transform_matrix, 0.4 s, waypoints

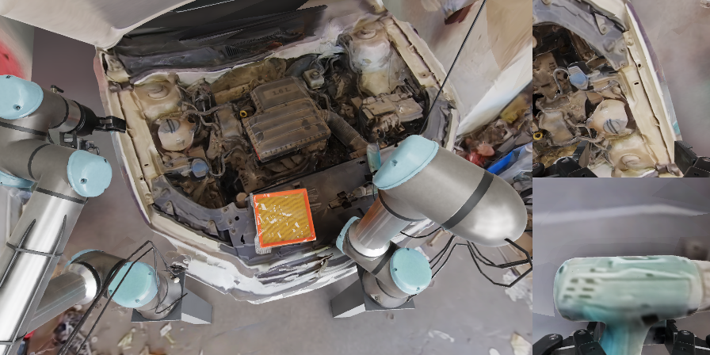R 414 -435 112, 42 19 -89, -33 94 4, 65. L 376 444 490, 49 1 -87, -1 100 1, 88. Camera -165 10 1099, 51 -1 -86, -4 -100 -2
right matrix: -0.844 -0.329 0.424 0.414 -0.272 0.943 0.190 -0.435 -0.462 0.045 -0.886 0.112; gripper: 0.065
left matrix: -0.869 -0.006 0.494 0.376 -0.002 1.000 0.008 0.444 -0.494 0.006 -0.869 0.490; gripper: 0.088

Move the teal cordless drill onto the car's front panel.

right matrix: -0.844 -0.329 0.424 0.414 -0.274 0.943 0.187 -0.435 -0.461 0.042 -0.886 0.105; gripper: 0.024
